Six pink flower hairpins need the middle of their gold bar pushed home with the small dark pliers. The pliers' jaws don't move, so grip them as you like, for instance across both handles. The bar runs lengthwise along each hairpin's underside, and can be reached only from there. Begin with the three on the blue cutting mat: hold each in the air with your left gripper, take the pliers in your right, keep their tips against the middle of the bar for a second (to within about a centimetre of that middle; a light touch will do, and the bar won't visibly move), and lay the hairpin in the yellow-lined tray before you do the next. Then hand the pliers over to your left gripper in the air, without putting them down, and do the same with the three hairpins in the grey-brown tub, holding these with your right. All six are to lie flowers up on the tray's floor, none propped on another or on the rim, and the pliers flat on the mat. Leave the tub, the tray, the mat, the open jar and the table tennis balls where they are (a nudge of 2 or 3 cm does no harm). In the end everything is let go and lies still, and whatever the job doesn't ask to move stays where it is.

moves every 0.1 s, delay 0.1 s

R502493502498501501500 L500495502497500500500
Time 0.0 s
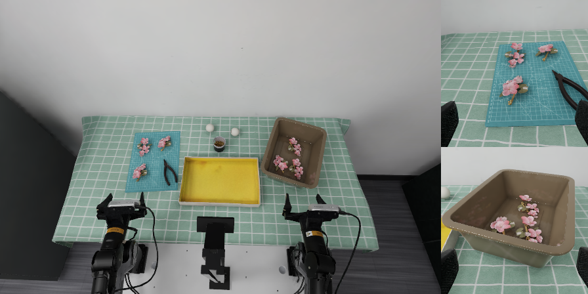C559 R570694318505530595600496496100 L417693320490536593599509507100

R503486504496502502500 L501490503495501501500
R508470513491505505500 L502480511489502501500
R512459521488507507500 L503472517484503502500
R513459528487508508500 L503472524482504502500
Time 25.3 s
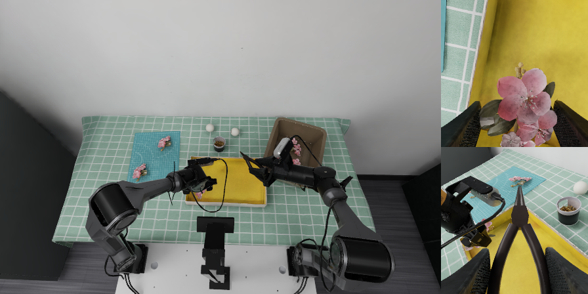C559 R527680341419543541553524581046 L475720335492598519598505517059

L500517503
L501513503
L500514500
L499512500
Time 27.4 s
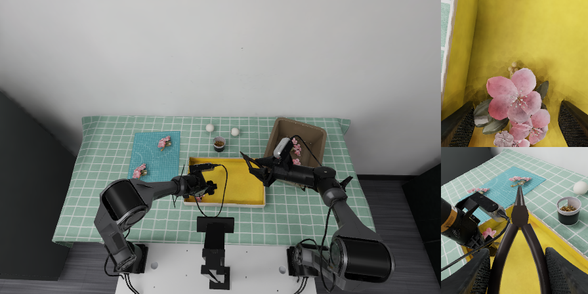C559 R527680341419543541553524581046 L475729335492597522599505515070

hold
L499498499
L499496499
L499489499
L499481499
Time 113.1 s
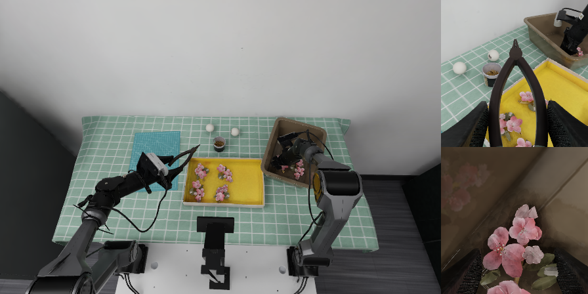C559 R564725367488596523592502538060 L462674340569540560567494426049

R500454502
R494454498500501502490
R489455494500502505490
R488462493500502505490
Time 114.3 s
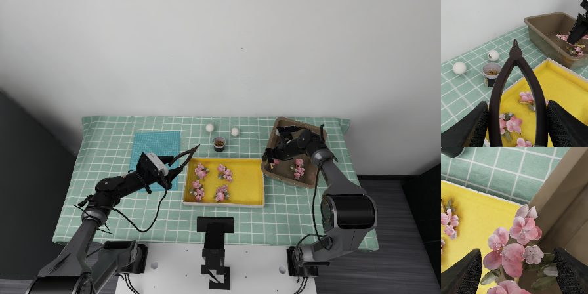C559 R546699358464590524591529529060 L462674340569540560567494426049

R470481480496503515490
R469480479496503516490
R467479477495504518490
R473483481496503515490
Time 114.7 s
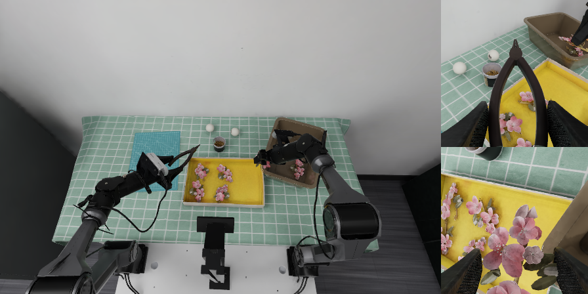C559 R536695352450583523586546523060 L462674340569540560567494426049

R471482480494503517490 L504501495500502501490
R468480478493504519490 L508502490500505501490
R476483482494503515490 L507502491500504501490
R476483483494503515490 L514503480500510501490
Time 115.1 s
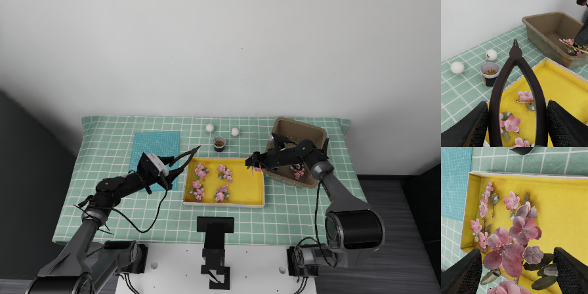C559 R527691347437574521577562515060 L463674339570540558566493425049

R475482482493503517490 L520505470500515501490
R479484484494502514490 L519505471501514501490
R478483484493502515490 L519505468501515501490
R478482484492503516490 L519505466501516502490
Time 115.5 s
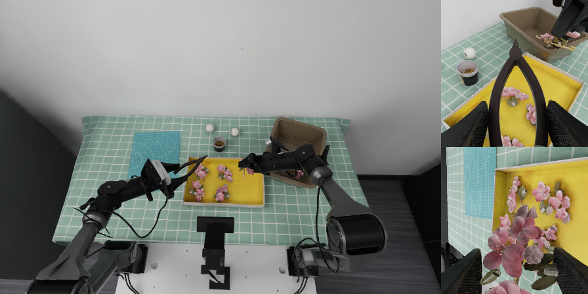C559 R520687343427565520567574507060 L468676332577541549556492418049

R481484486493502515490 L517505470501514502490
R480483486492503516490 L513504474500512501490
R480482486491503517490 L510503480500509501490
R484484488493502514490 L507502485501507501490
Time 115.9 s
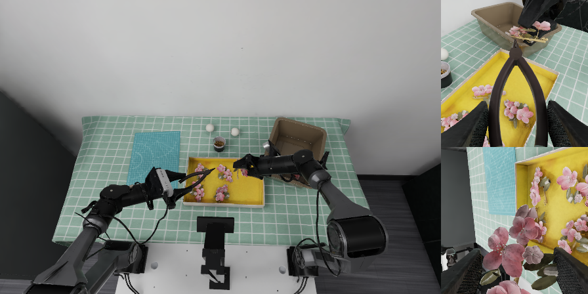C559 R514685339419555518555583496060 L473677324583541538545492411049

R486484489493503514490 L504502490501504501490
R487484490493503514490 L502501494501503501490
R487484490493503513490 L501501496
R490486492495501510490 L501500496
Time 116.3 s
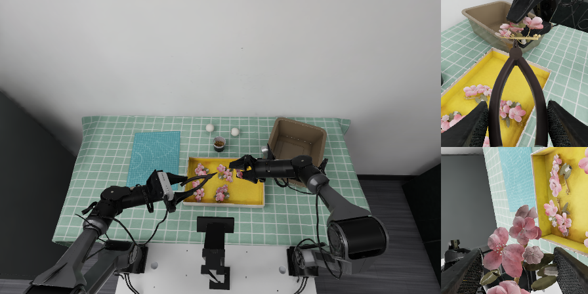C559 R510682337413545519543589486060 L474678321584541535542492410049

R491486493496501510490 L501500497
R491486493495501511490 L501500498
R490486493494502512490
R492487493495501510490
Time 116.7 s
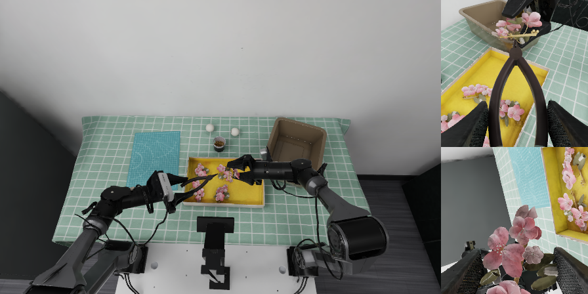C559 R507681336410538520534591478060 L474678321584541534541493409049

R493488494496501509490
R493488494496501509490
R495489495498500507490
R496490496499499505490
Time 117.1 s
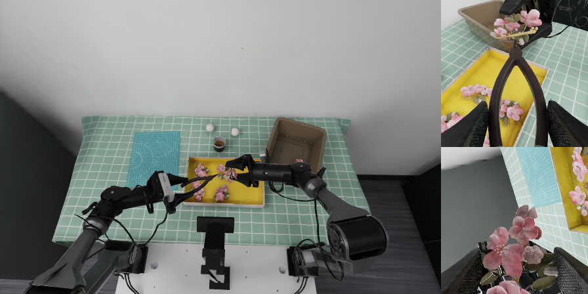C559 R505679335408532522526592471060 L474678320584541534540493409049

R497491496501498504490
R498492496501498503490
R498492496501498503490
R498492495501498503490
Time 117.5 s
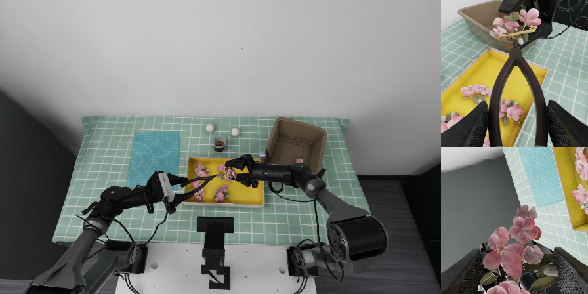C559 R505679335408532522525592471060 L474678320585541534540493409049

R498493496501498502490
R499495498
R499497499
R500498500
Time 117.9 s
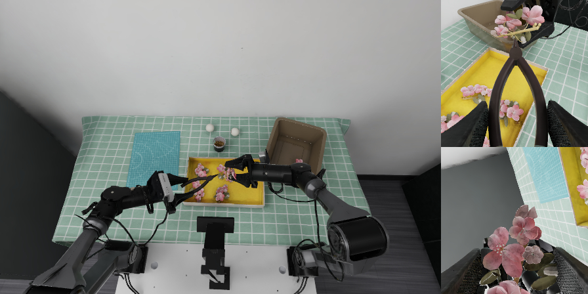C559 R505678334407530520523593471060 L474678320585541534540493409049

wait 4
L502501502
L504502503
L507503506
L509503509
